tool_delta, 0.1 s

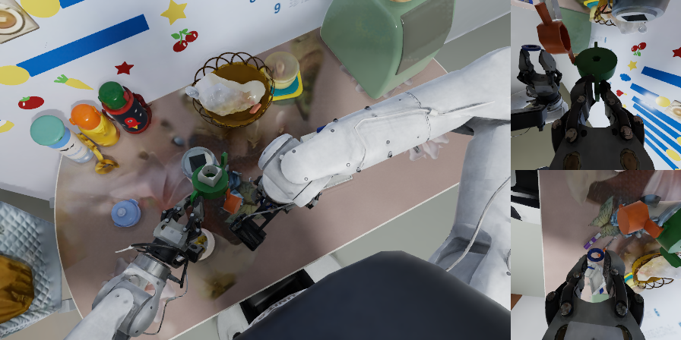R 29 713 114, -14 99 -6, -73 -6 68, 29. L -131 678 111, 46 19 87, -89 11 45, 8. Camera 914, 0 97 26, 100 0 0

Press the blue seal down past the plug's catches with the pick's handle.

R492507473498500505497 L507462515498500499492
